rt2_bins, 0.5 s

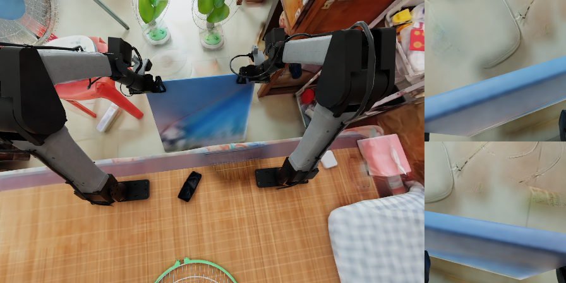R 444 -240 322, 24 30 -92, 15 -95 -27, 98. L 422 194 325, 22 -30 -93, -17 -95 27, 98. Camera 42 -13 920, 20 -6 -98, -9 -100 4

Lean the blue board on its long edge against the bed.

0 103 134 155 149 117 113 0 104 124 154 110 117 147 0
